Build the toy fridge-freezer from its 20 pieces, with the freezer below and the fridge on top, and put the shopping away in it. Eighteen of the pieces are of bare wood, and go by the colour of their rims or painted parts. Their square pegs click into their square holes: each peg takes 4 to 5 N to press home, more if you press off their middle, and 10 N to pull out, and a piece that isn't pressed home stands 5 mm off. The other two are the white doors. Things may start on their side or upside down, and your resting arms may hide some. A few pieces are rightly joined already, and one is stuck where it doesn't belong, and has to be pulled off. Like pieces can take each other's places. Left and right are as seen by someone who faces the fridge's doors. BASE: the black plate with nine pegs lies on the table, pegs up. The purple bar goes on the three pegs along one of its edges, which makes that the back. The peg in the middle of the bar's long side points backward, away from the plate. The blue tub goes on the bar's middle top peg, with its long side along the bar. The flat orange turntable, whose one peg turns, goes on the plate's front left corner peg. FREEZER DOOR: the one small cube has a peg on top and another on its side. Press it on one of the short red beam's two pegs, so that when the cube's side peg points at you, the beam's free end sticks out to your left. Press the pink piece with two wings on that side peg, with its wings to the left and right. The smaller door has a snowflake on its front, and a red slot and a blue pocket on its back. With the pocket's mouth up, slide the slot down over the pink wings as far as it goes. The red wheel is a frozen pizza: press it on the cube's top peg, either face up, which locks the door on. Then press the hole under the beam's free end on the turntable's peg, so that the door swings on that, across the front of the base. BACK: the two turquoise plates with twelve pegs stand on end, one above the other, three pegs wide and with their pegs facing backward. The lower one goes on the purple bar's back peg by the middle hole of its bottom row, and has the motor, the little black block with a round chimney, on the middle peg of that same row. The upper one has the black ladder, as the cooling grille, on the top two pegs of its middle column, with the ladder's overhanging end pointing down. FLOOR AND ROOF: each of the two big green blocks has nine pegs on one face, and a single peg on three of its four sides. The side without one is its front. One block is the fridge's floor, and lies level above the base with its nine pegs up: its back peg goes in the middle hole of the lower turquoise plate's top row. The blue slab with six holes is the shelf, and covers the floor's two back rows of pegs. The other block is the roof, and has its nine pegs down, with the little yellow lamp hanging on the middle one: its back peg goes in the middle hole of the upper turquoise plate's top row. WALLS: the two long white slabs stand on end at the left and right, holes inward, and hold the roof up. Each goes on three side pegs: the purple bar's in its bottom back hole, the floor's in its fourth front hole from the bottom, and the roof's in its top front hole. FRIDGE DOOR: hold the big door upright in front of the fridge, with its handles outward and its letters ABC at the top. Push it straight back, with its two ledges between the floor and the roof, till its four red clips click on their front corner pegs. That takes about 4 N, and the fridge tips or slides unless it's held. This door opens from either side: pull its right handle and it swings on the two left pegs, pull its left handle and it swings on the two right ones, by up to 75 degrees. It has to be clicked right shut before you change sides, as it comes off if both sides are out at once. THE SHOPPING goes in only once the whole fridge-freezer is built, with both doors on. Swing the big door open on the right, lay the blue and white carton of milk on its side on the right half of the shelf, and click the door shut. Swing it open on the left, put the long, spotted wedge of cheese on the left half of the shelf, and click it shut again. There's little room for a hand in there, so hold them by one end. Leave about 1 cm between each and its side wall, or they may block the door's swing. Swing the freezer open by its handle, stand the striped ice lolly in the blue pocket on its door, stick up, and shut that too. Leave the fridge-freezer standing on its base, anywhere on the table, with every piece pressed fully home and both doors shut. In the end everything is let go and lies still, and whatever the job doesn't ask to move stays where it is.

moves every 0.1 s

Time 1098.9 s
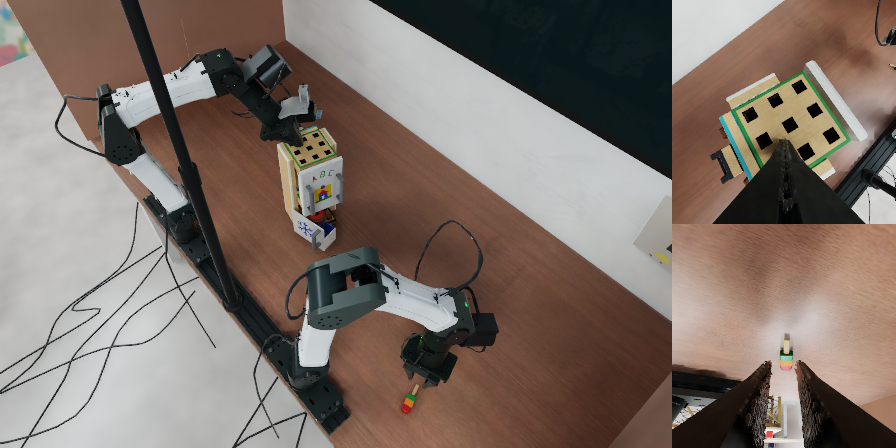C554 R544757332487597480586501449025 L478698452557582497494500400000

R501505497 L492531503497499513500
R501503498 L491533502497498513500
L491533502497498514500
L491531503497498513500
